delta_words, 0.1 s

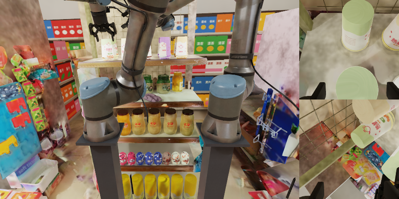R -163 -111 1041, -85 35 40, 1 76 -65, 87. L -265 -3 998, -1 87 49, 100 0 1, 87. Camera 112, -1 36 93, 100 3 0

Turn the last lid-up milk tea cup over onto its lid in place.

R right 2 up 10 tipaway 0 open 1 L up 16 away 1 tipaway 0 close 1
